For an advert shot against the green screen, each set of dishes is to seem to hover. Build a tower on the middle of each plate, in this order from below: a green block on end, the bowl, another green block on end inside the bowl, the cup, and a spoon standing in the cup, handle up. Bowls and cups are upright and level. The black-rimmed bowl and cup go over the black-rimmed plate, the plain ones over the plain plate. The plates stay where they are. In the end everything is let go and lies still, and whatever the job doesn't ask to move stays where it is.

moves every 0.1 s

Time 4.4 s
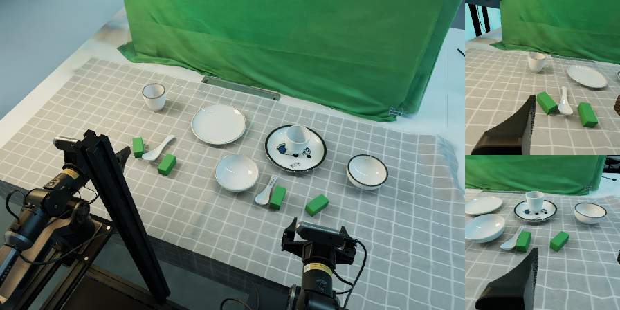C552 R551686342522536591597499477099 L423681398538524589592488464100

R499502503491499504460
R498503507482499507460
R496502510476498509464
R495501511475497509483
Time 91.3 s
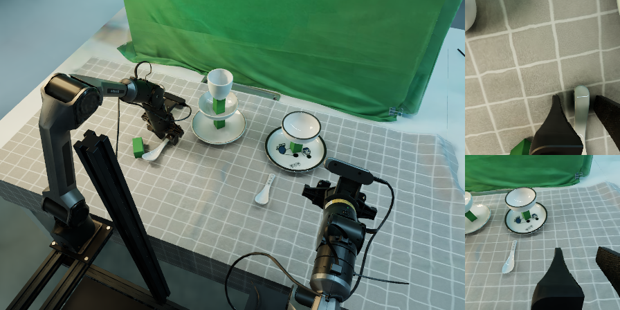C552 R559666354525559577593507464045 L453717436510599514585499447045

R504500501 L501503499
R504500501 L501503499
R503500501 L501503499
R502500500 L501503499
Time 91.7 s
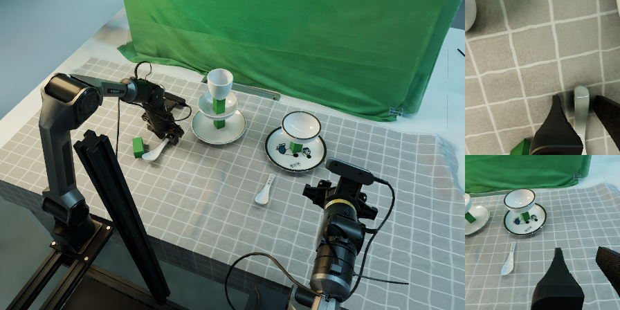C552 R560665354527558577593507463045 L453717436510599514585499447045

L501503499
L500503499
L500503499
L501503499
L500503499
L500503499
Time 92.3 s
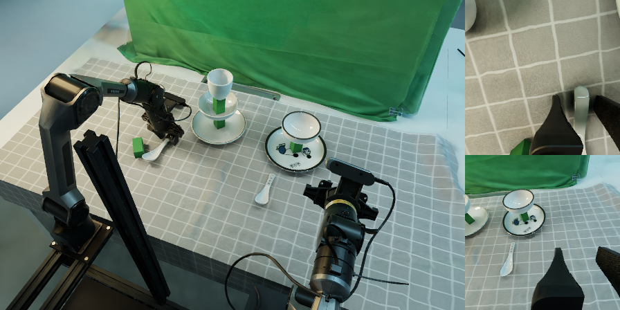C552 R560665354527558577592507462045 L453717436510599514585499447045

L500502498499501500460
L500501499499501500460
L500501497499501501471
L499501496498500501486
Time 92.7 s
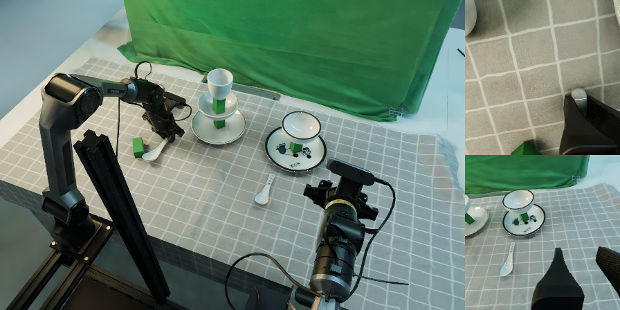C552 R560665354527557577592507462045 L454717436511598515585499447016

L499495496498500501486
L499490497498500501486
L498477496
L498465497500500500490
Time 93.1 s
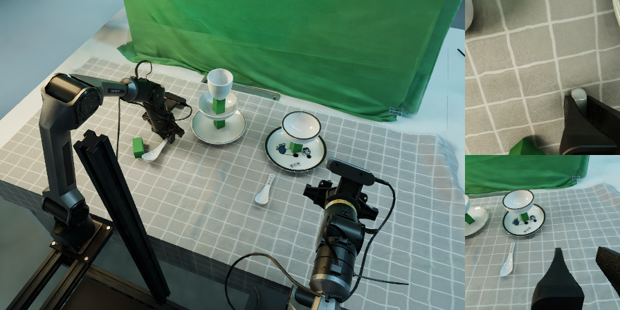C552 R560665354527557577592507462045 L453716435510599513584499446016

L500445494506501495490
L502430490511502491490
L506424485519504485490
L508425480524506481490
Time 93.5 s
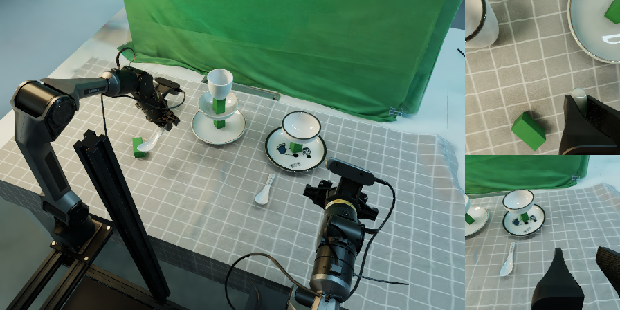C552 R560665354527557577592507462045 L454699432518596521584497445016

L515426488528507479490
L522425499531506478490
L529423510532505478490
L533421516531505478490
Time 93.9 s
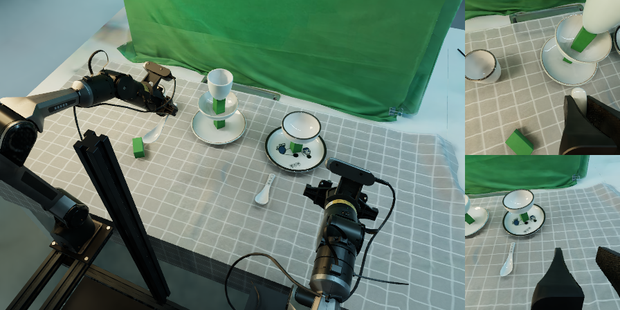C552 R560665354527557577592507462045 L462675430544575549578495437016

L536421520530504478490
L537419521530504479490
L539418525529502480490
L540419528528501480490
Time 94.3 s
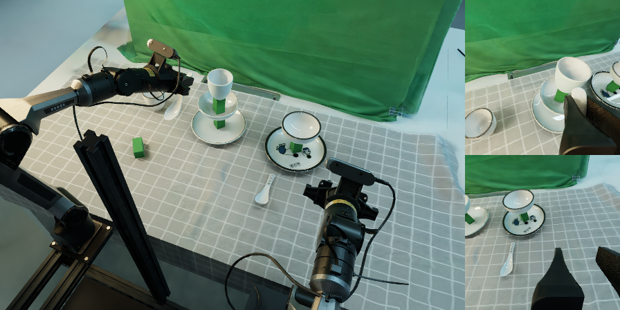C552 R560665354527557577592507462045 L476654437561546565574497433015

L542426532526499481490
L543433535524498482490
L541441535522497484490
L538446533520496485490
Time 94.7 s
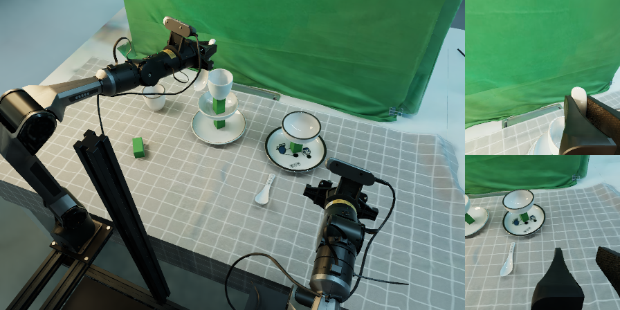C552 R560665354527557577592507462045 L490638447566521572574499433015

L530458527517496487490
L524467522514496489490
L513482513510497492490
L506492506507499495490
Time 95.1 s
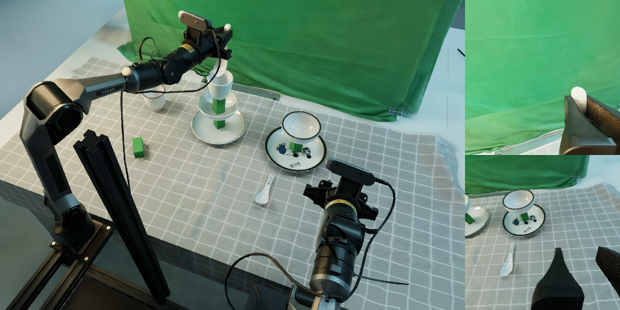C552 R560665354527557577592507462045 L500633456564504577577500436015

L500492502505500496490
L498489499504500498490
L498487498503500499490
L497487499
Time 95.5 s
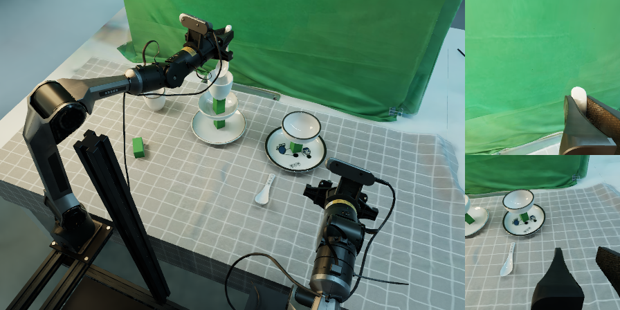C552 R560665354527557577592507462045 L501634456564502577577500436015

L497487498
L497487499
L497487499
L497488499
L498489499
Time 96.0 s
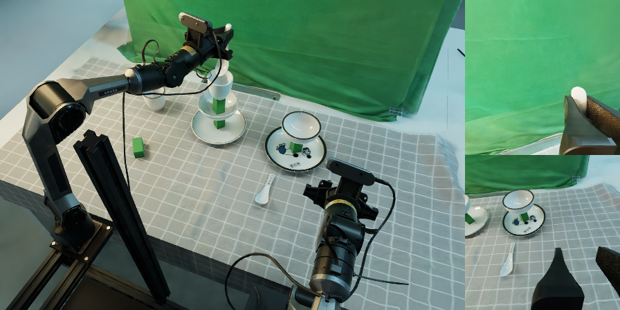C552 R560665354527557577592507462045 L501633456564501577577500436015

L499492499
L499497499
hold
hold
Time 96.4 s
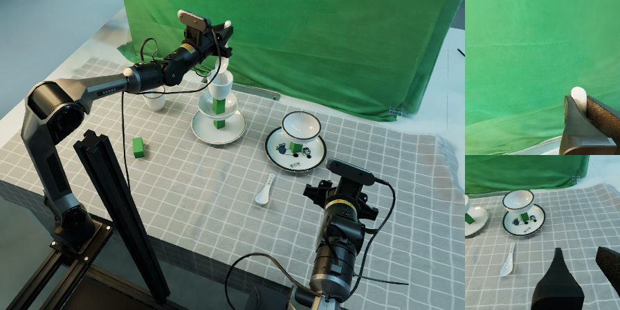C552 R560665354527557577592507462045 L500631456564499577577500436015

hold
hold
hold
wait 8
L500505501
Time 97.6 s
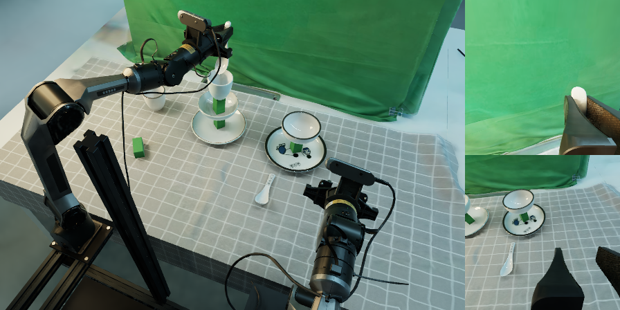C552 R560665354527557577592507462045 L500631456564500577577500436015

L500510501
L500523501
L499533502
L500537503
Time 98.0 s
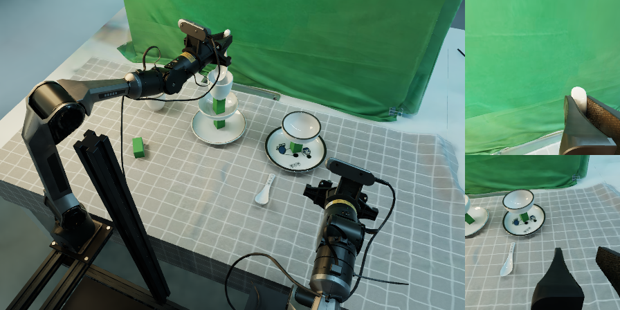C552 R560665354527557577592507462045 L500637455564500577577501436015

L501538504
L501531503
L501525503
L501518503
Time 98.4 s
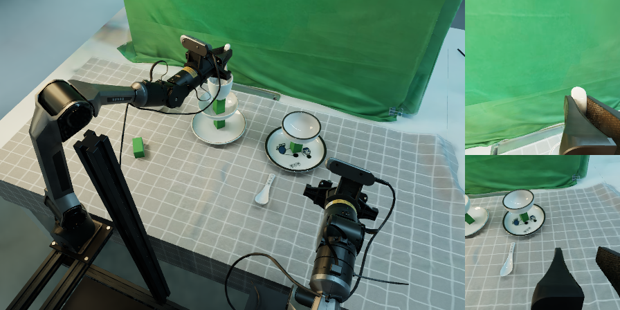C552 R560665354527557577592507462045 L500648455564501577577501436015

L501515503
L501511502
L501510502
L501507502
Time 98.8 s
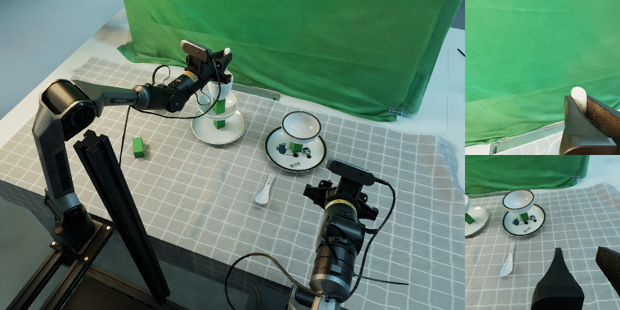C552 R560665354527557577592507462045 L500651455564500577577501436015

L501506502
L501505502
L501504502
L501504502
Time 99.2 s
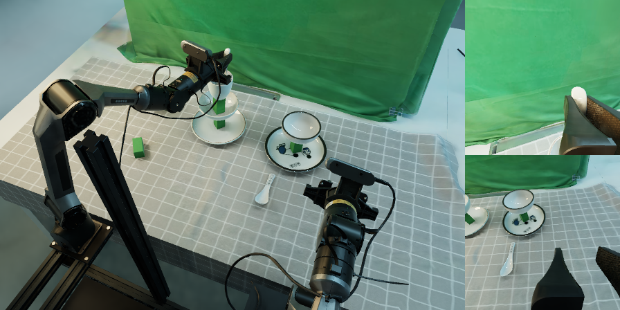C552 R560665354527557577592507462045 L500651455564500577577501436015

L501504502
L501503501
hold
hold
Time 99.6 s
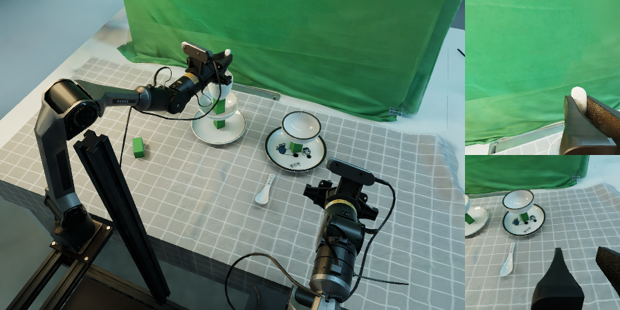C552 R560665354527557577592507462045 L500652456564500577577501436015

hold
hold
L500501500500500501530
L500501500501500501530
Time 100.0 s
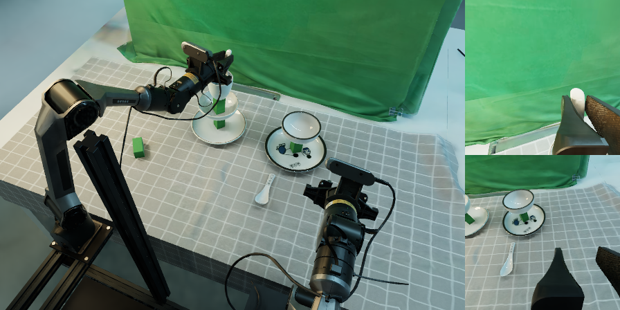C552 R560665354527557577592507462045 L500652456564499577577501436022

L500501500501500501522
hold
hold
hold
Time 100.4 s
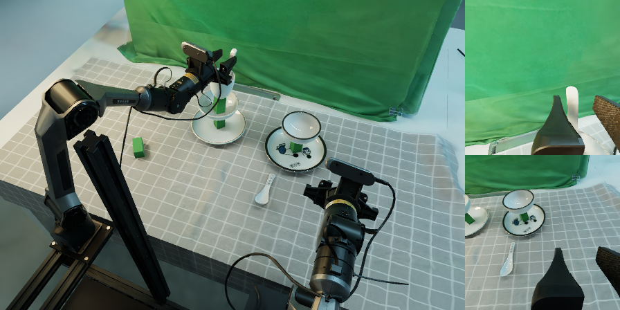C552 R560665354527557577592507462045 L500652456563499577577501437044

hold
L496498495
L493496490
L486491481500500500500
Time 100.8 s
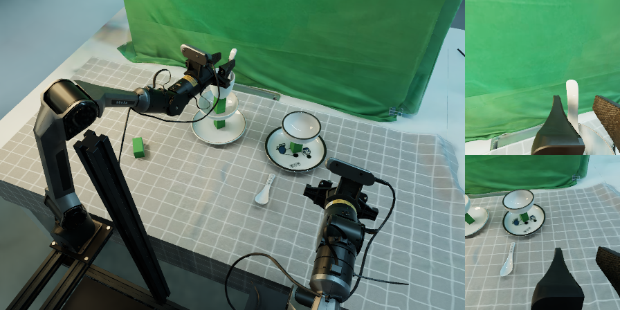C552 R560665354527557577592507462045 L498654454564501577577502436044

L479483475500500500500
L469486467502501507500
L461494462503502515500
L462509467504504525500
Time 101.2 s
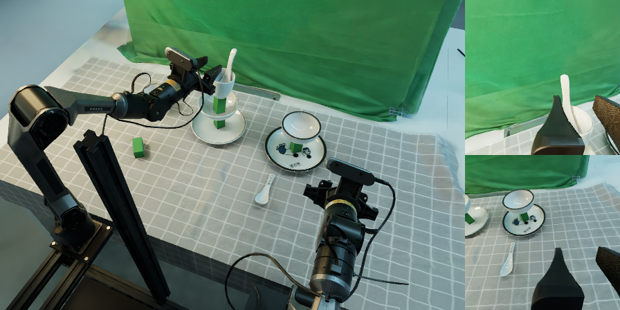C552 R560665354527557577592507462045 L488651443565505576575511435044

L465520475506505532500
L469526482507506536500
L470528483507507537500
L470528484506508537500
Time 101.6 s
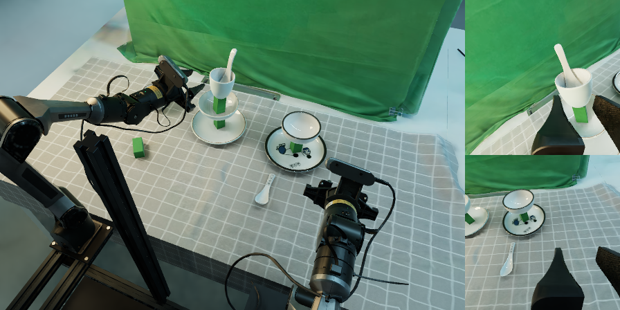C552 R560665354527557577592507462045 L478660437564525572559544432044

L469528484506508536500
L469528484506508536500
L469527484507508536500
L469526485506509536500
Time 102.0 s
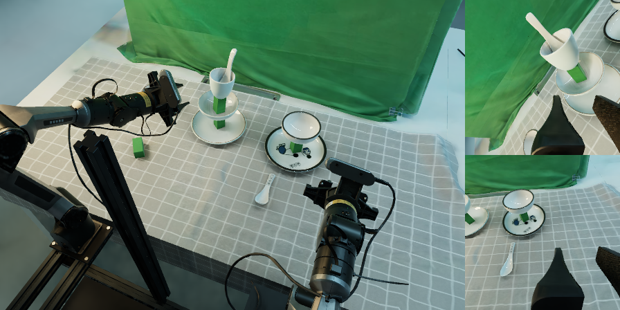C552 R560665354527557577592507462045 L469668432559542569533565432044

L469526485506510536500
L469526485505511536500
L469526485504511536500
L469525485503512536500
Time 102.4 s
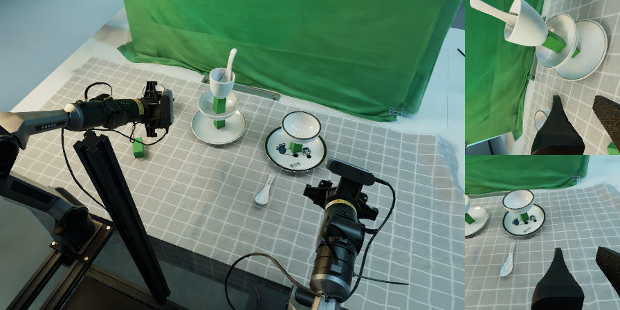C552 R560665354527557577592507462045 L459678427546561565490576436044

L469525485503512535500
L470524485503513535500
L471523485502514535500
L471522486501515535500
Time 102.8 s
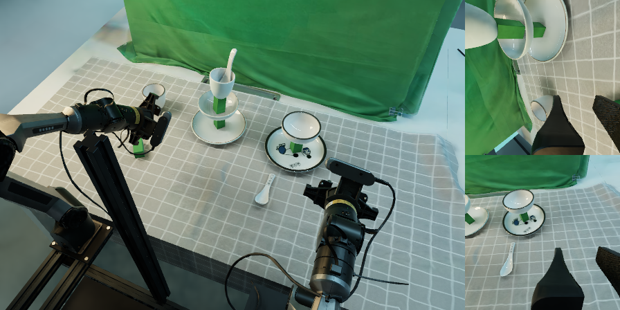C552 R560665354527557577592507462045 L449686423530573561452567444044

L471522486500515535500
L472521486500515535500
L472522487499515535500
L473522488498515535500
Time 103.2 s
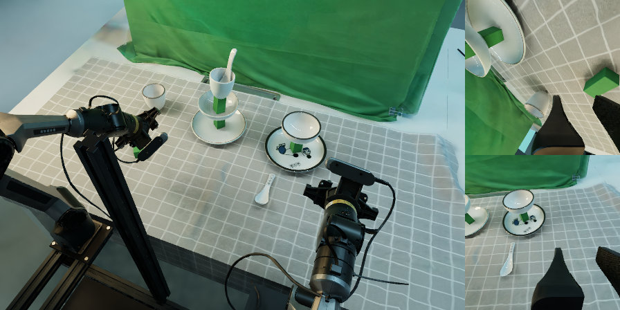C552 R560665354527557577592507462045 L441693419512580558421544457044

L473521488498515534500
L476518490498513530500
L479515492498511526500
L481513493498510523500
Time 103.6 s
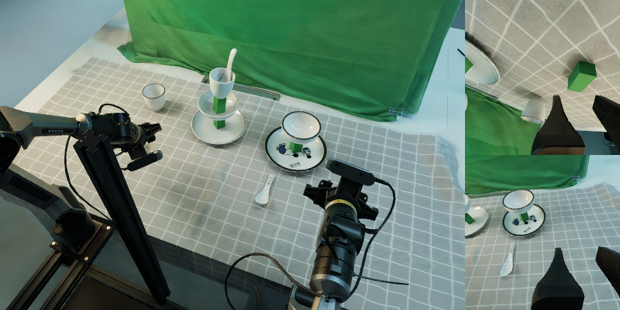C552 R560665354527557577592507462045 L436698416498582557406517471044

L481512493498510523500
L485508495498506516500
L490504497499502510500
L493501498499500505500
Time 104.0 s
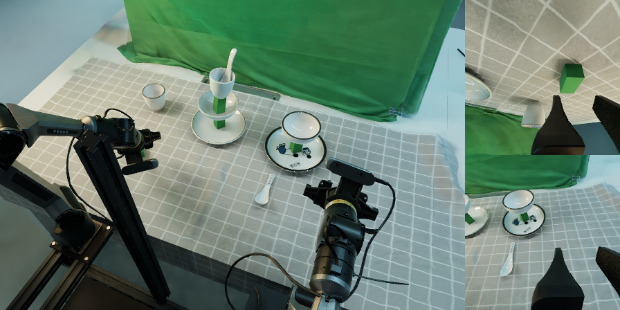C552 R560665354527557577592507462045 L433700415491582556403504478044

L494500498499499504500
L494500498500499504500
L494500498500499503500
L495500499
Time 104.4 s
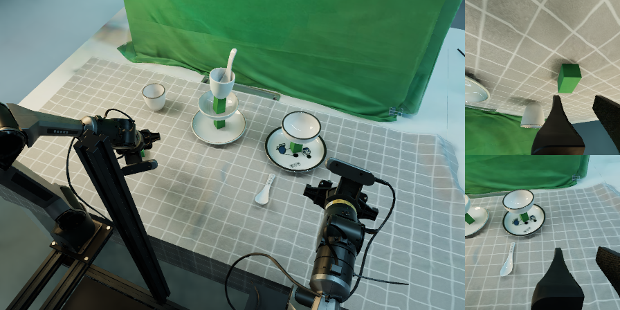C552 R560665354527557577592507462045 L432700415489582556402502478044

L497501500
L497501500
L498500500
hold
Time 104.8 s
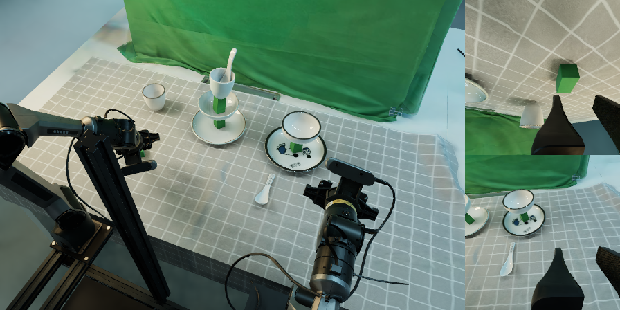C552 R560665354527557577592507462045 L432701415488582556402501478044

hold
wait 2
L499504502500500500514
L498508503500500500514
L497521508500500500507
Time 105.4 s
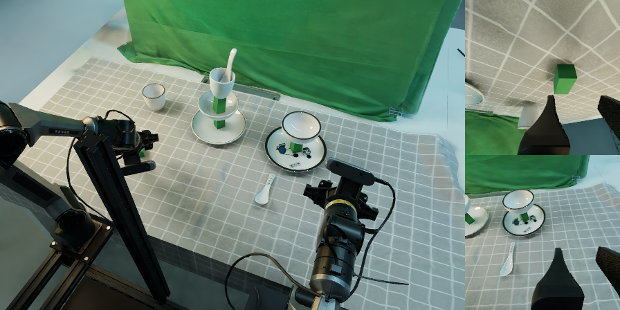C552 R560665354527557577592507462045 L430702415486582556403498478057

L498531512
L500531513
L502527512
L502519509
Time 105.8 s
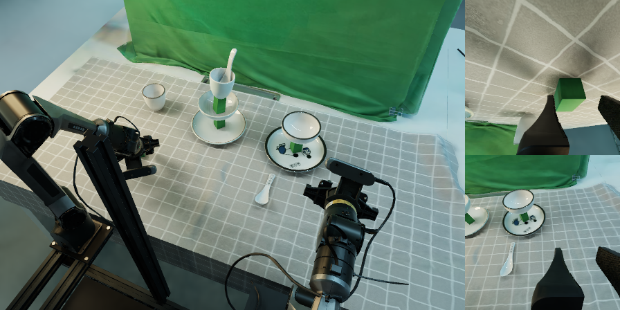C552 R560665354527557577592507462045 L429712419486582556402498478058

L503514505
L503509503
L502508502
L502505501
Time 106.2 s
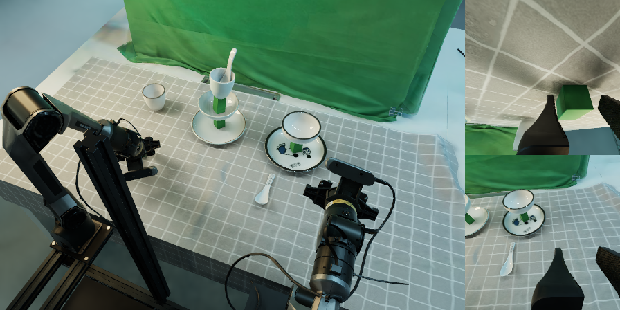C552 R560665354527557577592507462045 L429714420486581557402499478058

L502504500
L503502499
L502502499
L502502499
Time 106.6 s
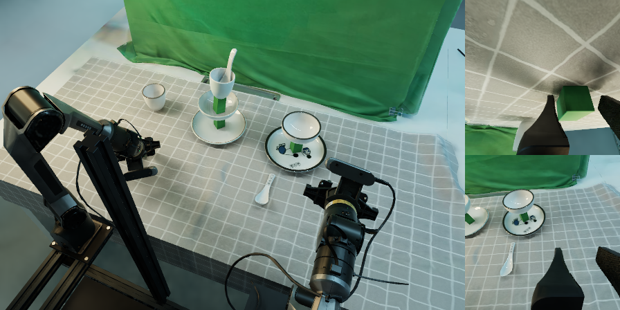C552 R560665354527557577592507462045 L429715421487581557402499478058

L502502499
L502502499
hold
hold
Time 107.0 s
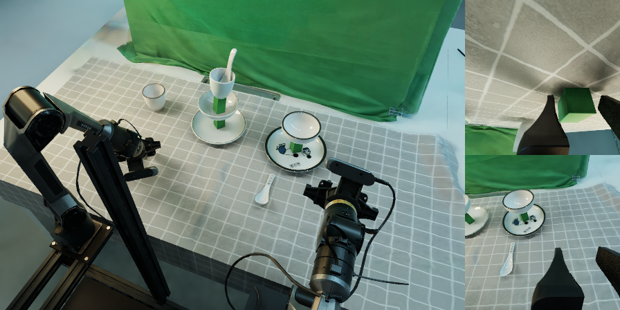C552 R560665354527557577592507462045 L430715420487582556402500478058

hold
hold
L500500500500500500460
L500500500500500500460
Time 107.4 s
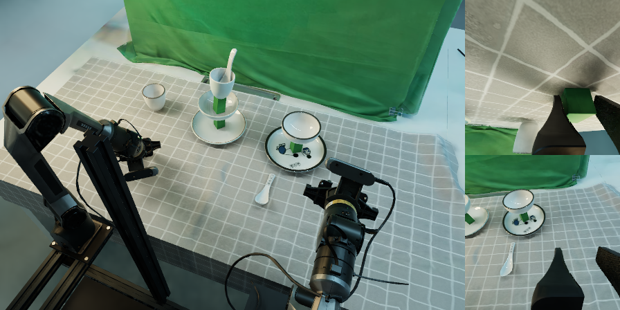C552 R560665354527557577592507462045 L430715420487582556402500478036

L500500500500500500460
L500500500500500500473
L500500500500500500473
L500500500500500500473
L500495500
L501491500500500501490
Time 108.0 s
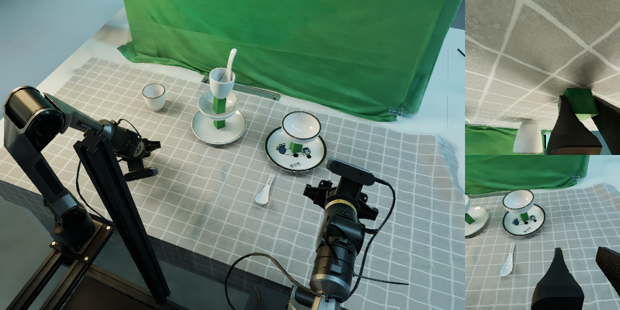C552 R560665354527557577592507462045 L430715420487582556402500478029

L501482500
L500474501502500501490
L507455502504497494490
L514441502506494488490
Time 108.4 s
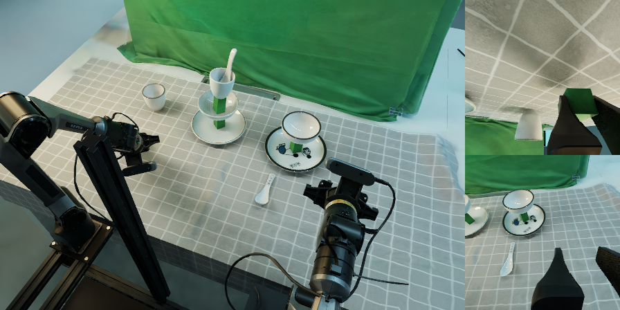C552 R560665354527557577592507462045 L430707420489581557403503477029

L525436502507490478490
L531438500508488471490
L536442500507487467490
L539444500506486465490
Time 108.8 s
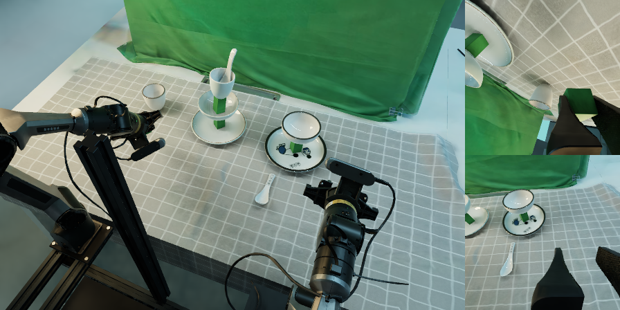C552 R560665354527557577592507462045 L441688421505577563412534466029

L541445500504486463490
L542444500503486462490
L547446499499486462490
L553447499496486462490
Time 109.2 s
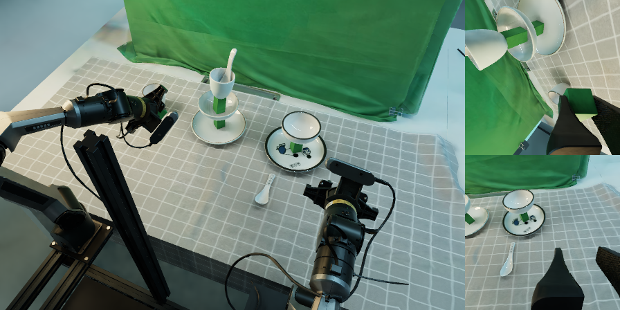C552 R560665354527557577592507462045 L452674422521571567433561456029

L563456500492487463490
L570468500487487464490
L577481500483488467490
L581487499481488469490
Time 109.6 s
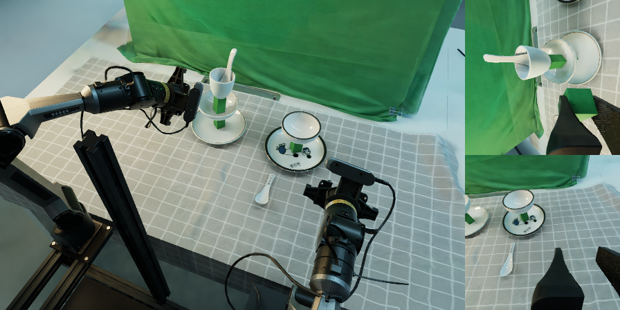C552 R560665354527557577592507462045 L474664422537568563467573440029

L584490499480488469490
L584490498480488469490
L584490498479487469490
L584489498478487469490
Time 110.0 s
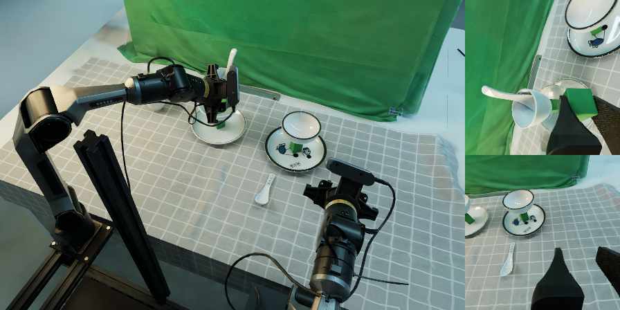C552 R560665354527557577592507462045 L501664423548569554498563422029

L584492498477487469490
L583495498477487470490
L583501498476486470490
L581504498475486471490
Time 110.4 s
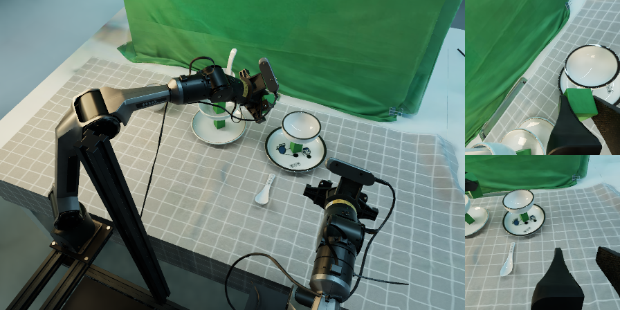C552 R560665354527557577592507462045 L531668424560566545531533411029

L573508497477488473490
L565511497480490475490
L547513496486493480490
L532513496491496485490
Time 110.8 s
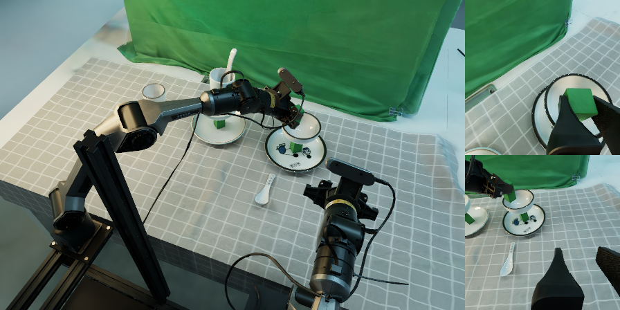C552 R560665354527557577592507462045 L548677424567562540546508411029

L519508496496498489490
L512503497498500492490
L508495497500501494490
L506491497501501495490
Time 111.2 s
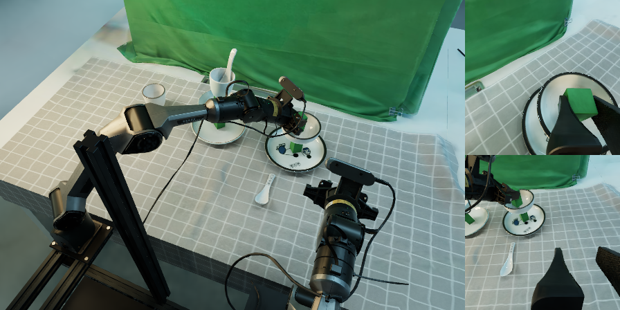C552 R560665354527557577592507462045 L551684424570560539548502412029

L505488497501501496490
L505487497501501496490
L505486497501501496490
L505486497501501496490
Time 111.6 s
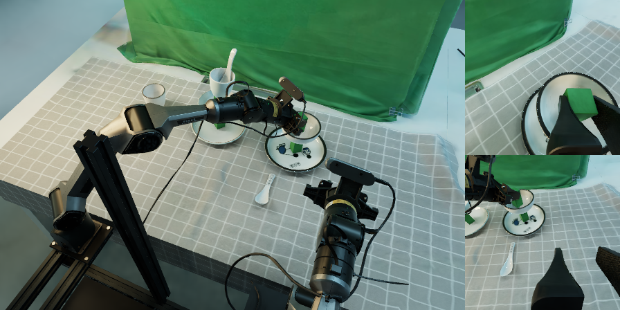C552 R560665354527557577592507462045 L552684424570560539548501412029

L504487498501501496490
L503488498501501497490
L502490499
L501492499
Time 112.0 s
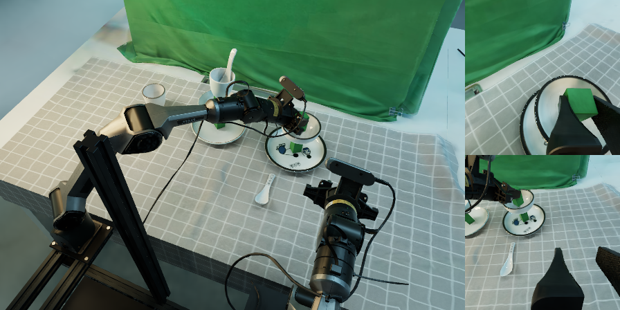C552 R560665354527557577592507462045 L552682424571558539547501412029

L501494499
L500496500
hold
hold
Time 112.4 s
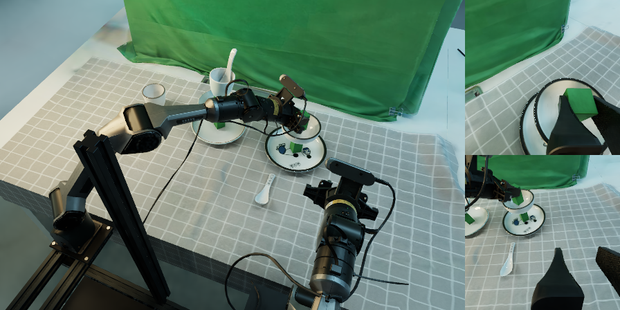C552 R560665354527557577592507462045 L553681424572558539547500412029

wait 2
L501504500
L501507500
L501511499499499500490
L501515499
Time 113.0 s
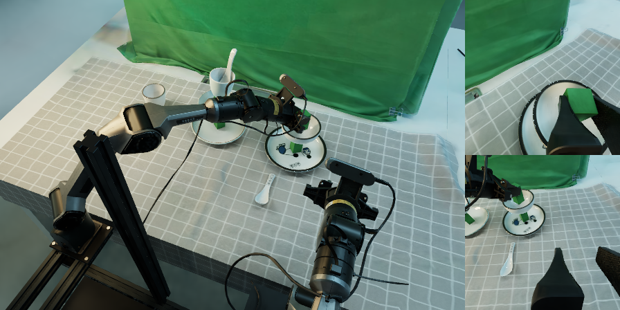C552 R560665354527557577592507462045 L553680423573556539547500412029

L500518499
L500519500
L499519500
L499519500
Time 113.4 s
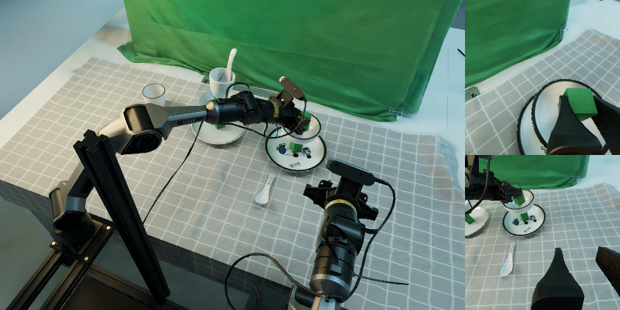C552 R560665354527557577592507462045 L553681423573556539547499412029

L499517500
L499515500
L499515500
L499514500
